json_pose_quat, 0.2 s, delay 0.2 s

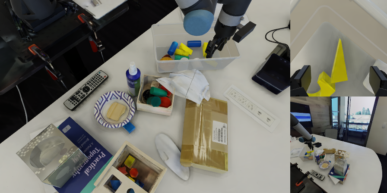R 592 387 71, 5 -5 -100, -9 -99 5, 68. Camera 716 -191 670, -30 34 -89, 74 67 1
{"arm": {"position": [0.592, 0.387, 0.071], "rotation": [0.024, 0.998, -0.047, 0.027], "gripper": 0.068}}

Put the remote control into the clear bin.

{"arm": {"position": [0.574, 0.386, 0.147], "rotation": [0.011, 0.995, 0.103, 0.008]}}
